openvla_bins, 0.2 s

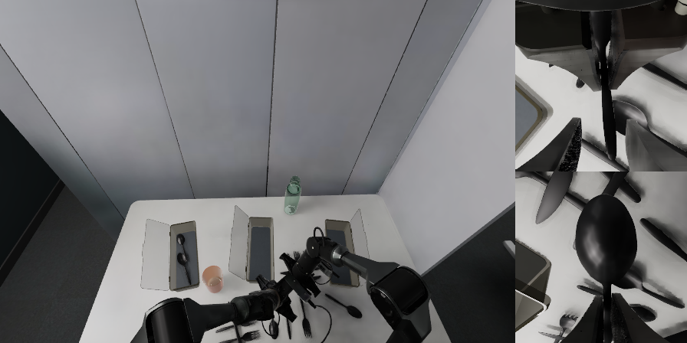R 116 391 861, -30 76 57, 65 60 -46, 5. L 77 415 842, 29 32 90, 68 60 -43, 29. Camera 976, 1 -68 -73

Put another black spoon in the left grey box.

128 128 128 128 128 128 0 128 128 127 128 128 128 83
